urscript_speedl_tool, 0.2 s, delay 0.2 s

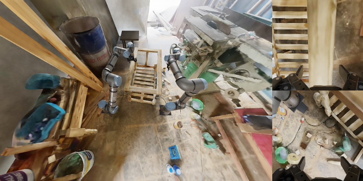R 522 882 815, 8 96 -26, -62 25 74, 87. L -69 865 991, 4 100 6, -99 3 15, 87. Camera 1390, -1 87 49, 100 1 0

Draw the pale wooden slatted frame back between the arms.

speedl(in_tool([0.011, 0.040, -0.039, -0.05, -0.04, -0.22]), a=5) # right
rq_move(0) # right
speedl(in_tool([0.000, 0.000, 0.000, 0.00, 0.00, 0.00]), a=5) # left
rq_move(1) # left
